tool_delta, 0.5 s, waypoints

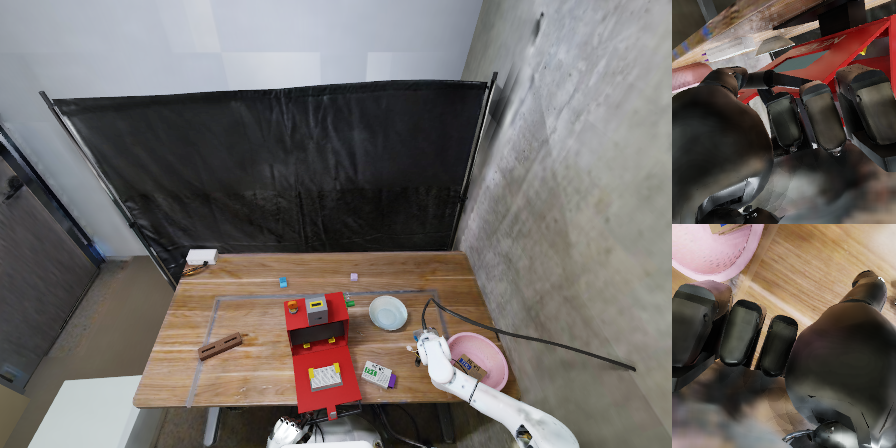R 329 1202 515, 7 98 -17, -30 -14 -94, 85, tips -8 -110 247, -8 -211 247, 13 -140 144, 30 -147 140, 45 -146 122. L -72 1267 304, 63 53 57, -7 -69 72, 13, tips -36 147 235, -37 168 234, -17 145 148, 0 151 137, 18 158 128. Camera 1340, 0 71 71, 100 -1 0

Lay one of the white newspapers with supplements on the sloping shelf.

R369576527513462507502t500500500i500500500 L502502500499501500487t500500500i500500500r500500500l500500500
